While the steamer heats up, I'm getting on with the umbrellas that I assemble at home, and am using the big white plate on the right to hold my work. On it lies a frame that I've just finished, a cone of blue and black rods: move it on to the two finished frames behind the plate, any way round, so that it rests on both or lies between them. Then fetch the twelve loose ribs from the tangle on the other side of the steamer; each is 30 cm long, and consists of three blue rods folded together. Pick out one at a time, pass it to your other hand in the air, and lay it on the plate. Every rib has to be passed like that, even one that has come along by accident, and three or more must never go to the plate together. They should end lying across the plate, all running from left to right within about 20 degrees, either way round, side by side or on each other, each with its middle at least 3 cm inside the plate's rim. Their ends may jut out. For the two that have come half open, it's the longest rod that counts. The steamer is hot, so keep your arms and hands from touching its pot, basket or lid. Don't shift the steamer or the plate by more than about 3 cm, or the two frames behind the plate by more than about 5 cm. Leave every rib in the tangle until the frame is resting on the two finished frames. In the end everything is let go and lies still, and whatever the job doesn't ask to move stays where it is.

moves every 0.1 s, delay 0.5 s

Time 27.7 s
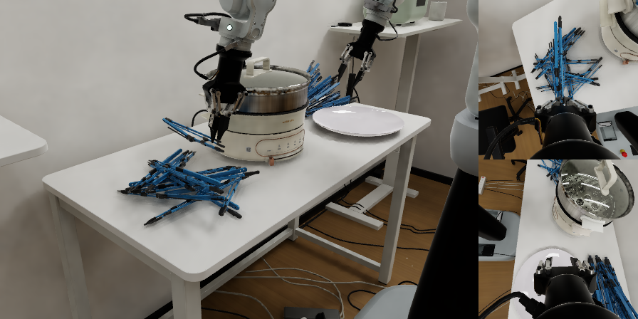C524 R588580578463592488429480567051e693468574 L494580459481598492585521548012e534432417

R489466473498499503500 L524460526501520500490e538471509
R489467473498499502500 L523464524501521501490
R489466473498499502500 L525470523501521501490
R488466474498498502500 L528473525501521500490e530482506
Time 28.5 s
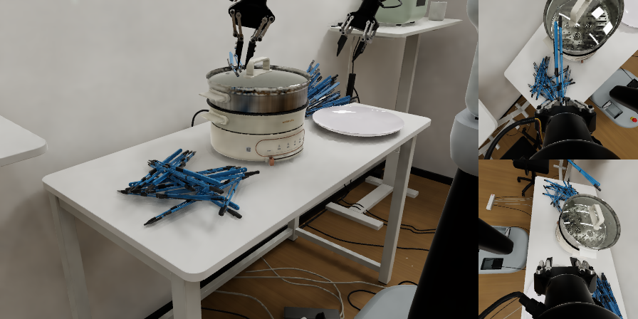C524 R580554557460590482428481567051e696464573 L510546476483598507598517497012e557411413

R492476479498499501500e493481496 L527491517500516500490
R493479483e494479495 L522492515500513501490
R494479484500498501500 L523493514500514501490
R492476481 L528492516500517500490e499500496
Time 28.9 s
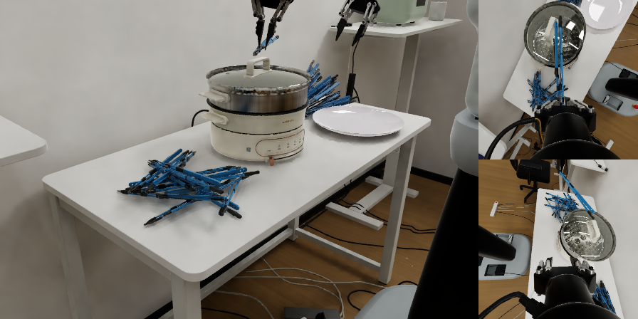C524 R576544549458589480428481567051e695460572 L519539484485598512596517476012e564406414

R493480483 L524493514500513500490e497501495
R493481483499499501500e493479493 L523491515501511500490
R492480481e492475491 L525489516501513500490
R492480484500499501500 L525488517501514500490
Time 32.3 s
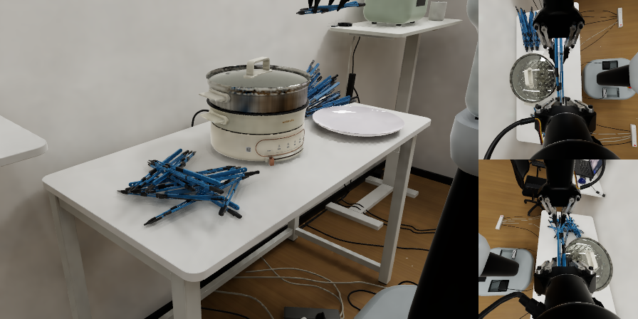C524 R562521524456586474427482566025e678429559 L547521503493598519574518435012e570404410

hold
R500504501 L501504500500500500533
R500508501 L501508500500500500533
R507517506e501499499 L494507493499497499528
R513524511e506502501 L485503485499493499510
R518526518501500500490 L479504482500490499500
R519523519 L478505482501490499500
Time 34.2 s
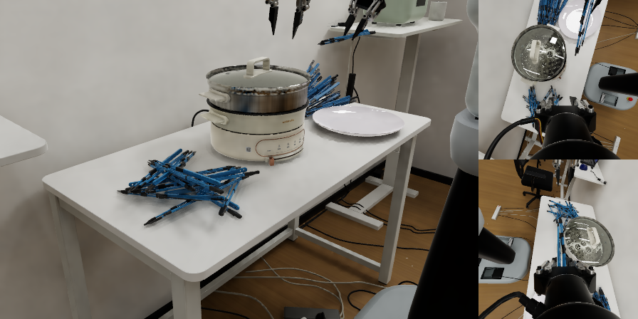C524 R581542549453585475426478564025e697443564 L528536491493599516591513461044e562407412

R516518527 L479521493499490499500
R515520526499501502490 L480521492499490499500
R514521526e510519502 L479520492499489499500
R514523525500501501490 L479520491499489499500
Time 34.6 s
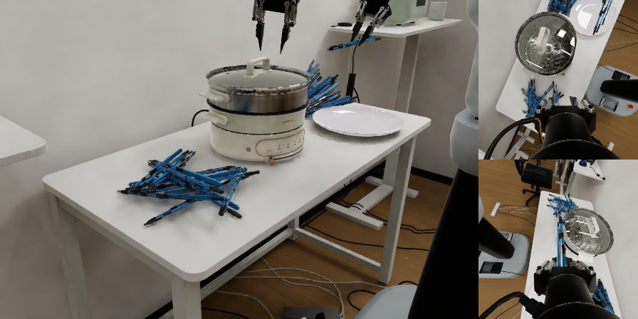C524 R587547559452584475427477564025e704449565 L522543489493599515595511472044e558410415

R511523524 L479521491500489498500e487511510
R510525524500501502490 L480521491500488498500e488512511
R510528524 L478521491499489499500
R510529523 L479521492499490499500
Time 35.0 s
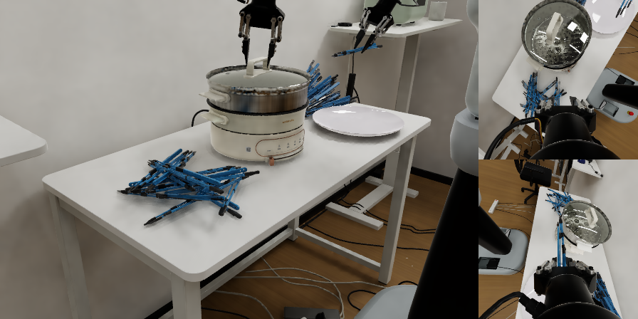C524 R594556571450583476427475564025e709456566 L514552486492599512599510487044e553414420

R508529522500500500490 L479521491499489499500
R505529522500500501490e488512508 L479521490499489499500
R504531520e486513509 L479521490499489499500
R503532520500500501490 L479521490499488498500
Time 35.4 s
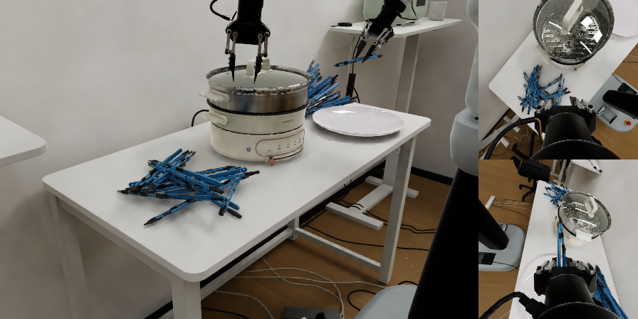C524 R597565580447582477428472564025e708461567 L507559484493599511600507501044e548419424

R502532518 L479521490500488498500
R502532518500500501490 L478521490500489499500
R500532517 L479521489499489499500e488517508
R501534518500500500490 L479521489499489498500e489518509
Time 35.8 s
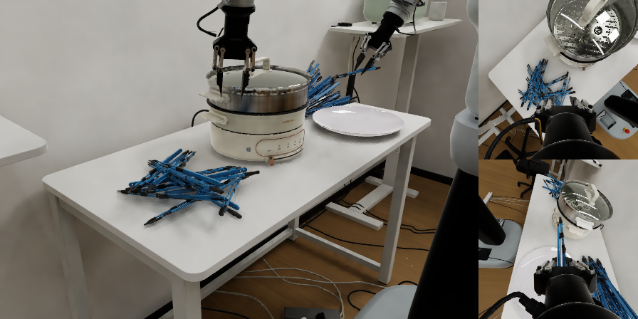C524 R599576590446581477429471564025e703464570 L500567482493599509599506515044e542424427

R498533518501500501490 L478521489499489499500
R497533517e479525507 L479521491499489499500
R495532516500499501490e479528506 L480521490498489499500
R493531517 L479521489499489499500
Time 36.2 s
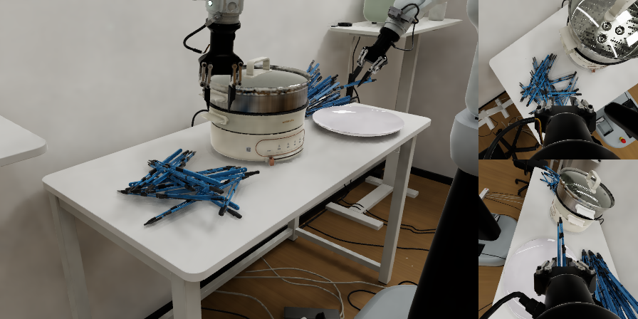C524 R600588597444580477430469564025e696469574 L493575480494599509595503530044e537431430

R485522512500500501490 L479521489499489499500
R476510505 L479521488499489499500
R479501499 L486513491499493499500
R489504501e498511500 L487512491500493499500
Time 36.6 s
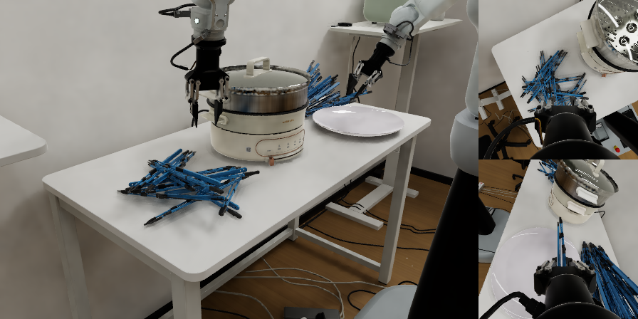C524 R598600605442579478430467563025e686476577 L486583477495600507590502543044e533438433

R497509503e501515500 L486512492500492499500
R499510505 L486514489499493499500e494514503
R500509503 L488511491499494499500
R497506501 L490509492499495500500
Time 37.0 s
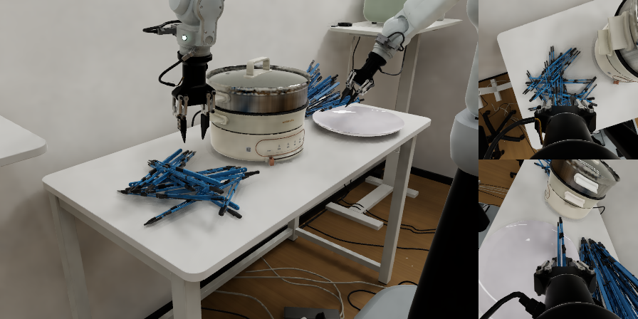C524 R592605608441578478431466563025e679483578 L479590475495600505585501553044e529445434

R496504500 L492507495499496500500
R496503501 L493506495499497500500
R496503501e503509499 L493506495499497500500
R496503501e504510499 L494506495500497500500
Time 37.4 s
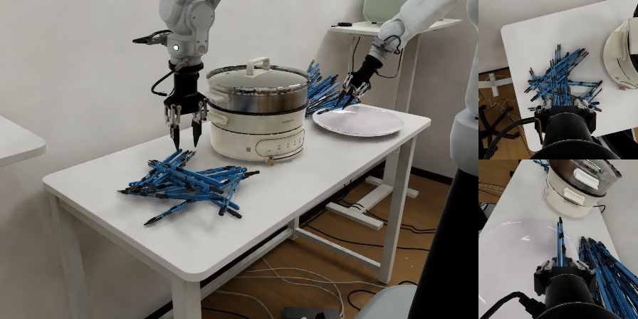C524 R593609610442578478431466564025e678487578 L475595473497600505580500561044e527450435

R498503502 L495506495500497499500
R501502502 L496503495
L497501494
R498499499 L498501494
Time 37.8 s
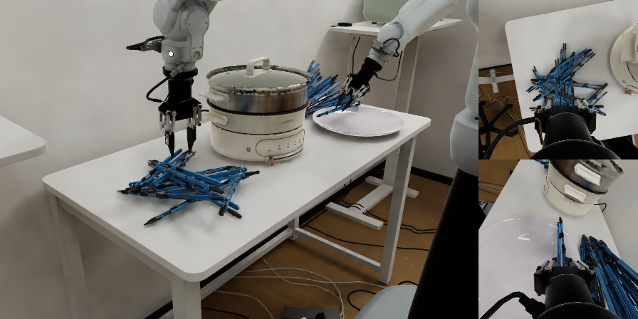C524 R592611611442578478430466563025e677489578 L473597473497600504577500564044e526453436

R498499499 L498501494
R498499499 L498501494
L498501494
L498501496
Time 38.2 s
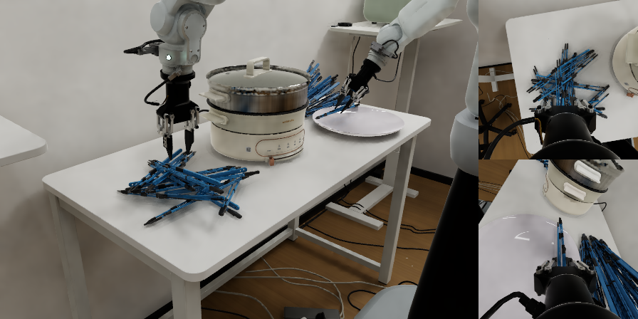C524 R592612611442578478431466563025e677492578 L472598473497600505576499565044e525455436

L499500497
L499500498
hold
hold
hold
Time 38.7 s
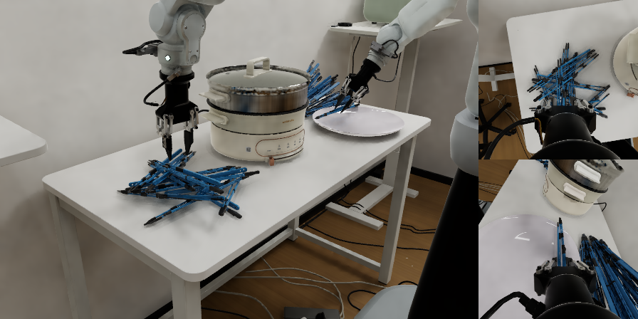C524 R592612611442578478431466564025e677492578 L472598472497600505576499565044e525455436

R500498499500500501520 L500503500
R500495498500500501520 L500506500
R502494499500500500518 L500508501
R503494500501501499506 L500508502
R503495500 L500508502
R503494499e512500499 L500508502
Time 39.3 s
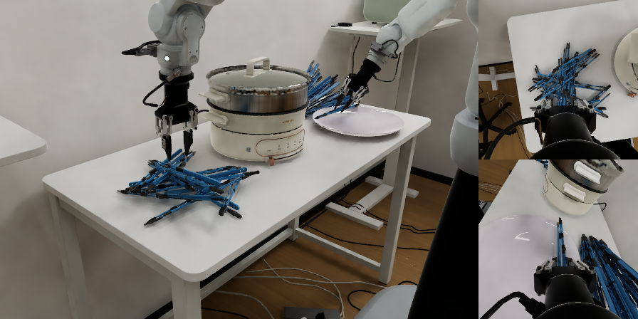C524 R591612611441578478431466563026e678491578 L472598472497600504575499566044e525455436

R504495500e512502499 L500508502
R503494499 L500508503
R504496499 L500508503
R503494499 L500508503
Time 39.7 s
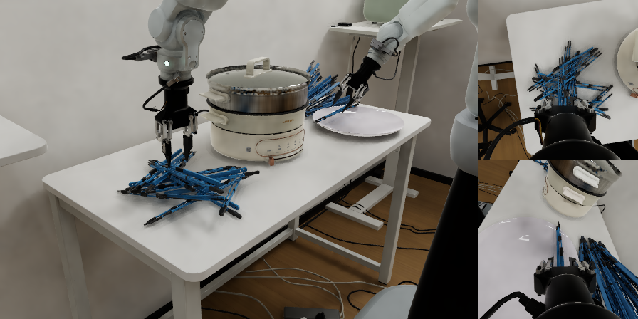C524 R591609610441578478431465563044e680490578 L472602471497600504575499566044e524457436

R503494500 L500508503
R503494499 L501508504
R503497501 L501505504
R503499501 L501502504
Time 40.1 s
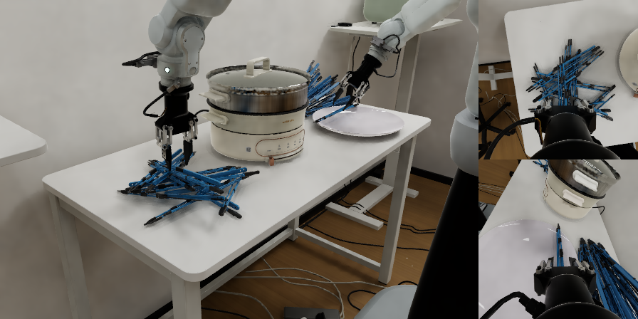C524 R591607609441578478431466563044e683489577 L471605471497600504575499566044e524460437

R503501501 L500500504
R503501501 L500500504
R503501501 L501500503
R503501502 L501500503
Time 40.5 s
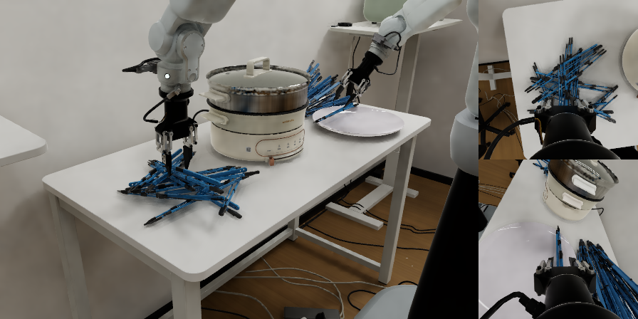C524 R591604608441578478431465563044e684488577 L472607471498600504575499566044e523462437

R502501501 L501500502
R502501501 L501500502
hold
hold
